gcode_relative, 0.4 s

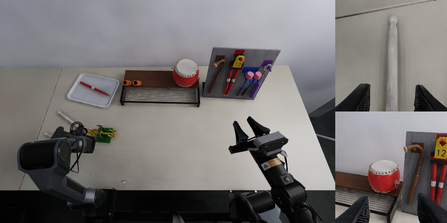R 230 -232 314, 94 30 -14, 31 -95 0, 44. L 245 497 62, 25 77 -59, 95 -31 0, 38. Camera 0 0 850, 45 3 -89, 2 -100 -2

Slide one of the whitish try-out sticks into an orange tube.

T1 G91 G1 X0.3 Y-0.3 Z0.1 A0.1 B-0.3 C0.0 S43.8
T2 G91 G1 X7.9 Y24.0 Z-34.1 A0.3 B-0.1 C0.1 S38.3
